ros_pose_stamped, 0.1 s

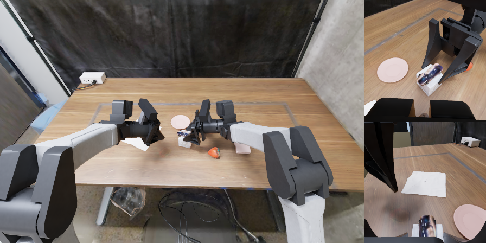R 498 15 63, 21 93 -30, 97 -23 -2, 56. L 455 117 95, 44 -74 -51, -84 -54 5, 0. Camera 37 18 637, 68 2 -73, 2 -100 -2
right_pose: {position: {x: 0.4982, y: 0.0151, z: 0.0629}, orientation: {x: -0.634, y: -0.498, z: -0.459, w: 0.374}}
right_gripper: {position: 0.0560}
left_pose: {position: {x: 0.4548, y: 0.1175, z: 0.0952}, orientation: {x: 0.768, y: -0.406, z: 0.424, w: 0.257}}
left_gripper: {position: 0.0000}

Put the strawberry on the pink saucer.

right_pose: {position: {x: 0.4961, y: 0.0075, z: 0.1002}, orientation: {x: -0.635, y: -0.497, z: -0.458, w: 0.374}}
right_gripper: {position: 0.0562}
left_pose: {position: {x: 0.4546, y: 0.1172, z: 0.0952}, orientation: {x: 0.768, y: -0.406, z: 0.423, w: 0.258}}
